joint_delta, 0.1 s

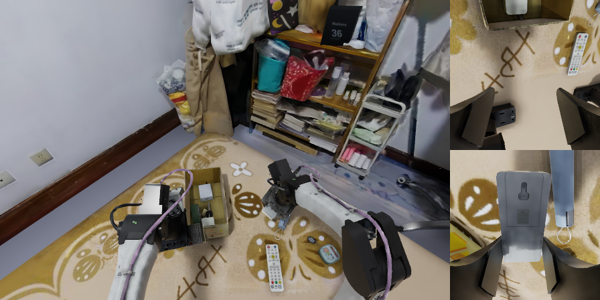R joints 19 98 68 -38 9 58, 356 -108 95, 41 -3 -91, -61 -75 -25, 50. L joints 0 59 58 -63 19 -11, 200 165 191, 42 -33 -85, 2 -93 38, 86. Camera -91 64 866, 70 0 -72, -1 -100 -1

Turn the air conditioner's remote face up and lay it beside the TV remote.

R468388411600344469457 L514525503564642444501
